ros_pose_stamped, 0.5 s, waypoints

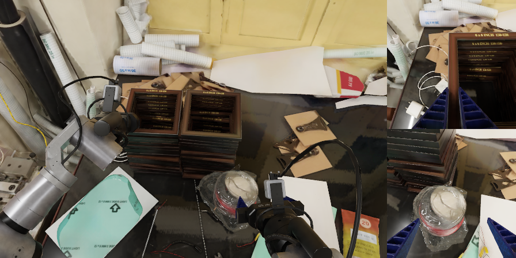R 439 -216 196, 80 14 -59, 15 -99 -3, 103. L 680 180 233, 79 -4 -61, -4 -100 1, 17. Camera 117 -40 957, 58 1 -81, 2 -100 0
right_pose: {position: {x: 0.4386, y: -0.2160, z: 0.1960}, orientation: {x: -0.889, y: -0.063, z: -0.452, w: 0.046}}
right_gripper: {position: 0.1034}
left_pose: {position: {x: 0.6801, y: 0.1802, z: 0.2331}, orientation: {x: 0.897, y: -0.018, z: 0.441, w: 0.012}}
left_gripper: {position: 0.0172}

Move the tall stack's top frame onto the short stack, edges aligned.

left_pose: {position: {x: 0.6791, y: 0.1803, z: 0.2240}, orientation: {x: 0.898, y: -0.015, z: 0.439, w: 0.008}}
left_gripper: {position: 0.0396}
